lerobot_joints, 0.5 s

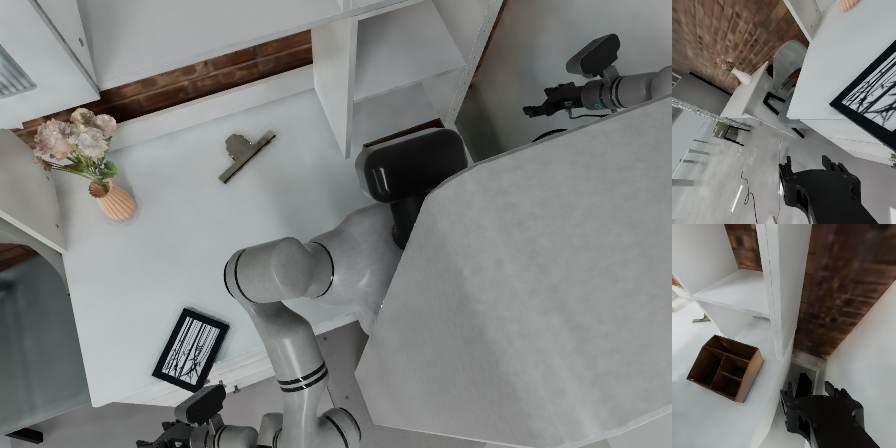R joints -15 84 -35 -109 -97 -107 144, 237 -429 219, 54 20 -82, 36 -93 1, 64. L joints 73 -108 104 74 132 -28 -134, -112 562 17, 31 76 -57, 31 -65 -69, 63. Camera -211 203 1203, 32 -12 -94, -35 -94 0
{"right_j1.pos": -15.3, "right_j2.pos": 83.9, "right_j3.pos": -35.2, "right_j4.pos": -109.4, "right_j5.pos": -96.7, "right_j6.pos": -107.0, "right_j7.pos": 143.6, "right_grip.pos": 100, "left_j1.pos": 73.2, "left_j2.pos": -108.0, "left_j3.pos": 103.9, "left_j4.pos": 74.4, "left_j5.pos": 131.7, "left_j6.pos": -28.2, "left_j7.pos": -134.0, "left_grip.pos": 98}

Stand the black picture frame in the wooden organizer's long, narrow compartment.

{"right_j1.pos": -15.3, "right_j2.pos": 83.9, "right_j3.pos": -35.2, "right_j4.pos": -109.4, "right_j5.pos": -96.7, "right_j6.pos": -107.0, "right_j7.pos": 143.6, "right_grip.pos": 100, "left_j1.pos": 68.1, "left_j2.pos": -112.6, "left_j3.pos": 114.1, "left_j4.pos": 52.1, "left_j5.pos": 138.3, "left_j6.pos": -56.5, "left_j7.pos": -121.1, "left_grip.pos": 100}
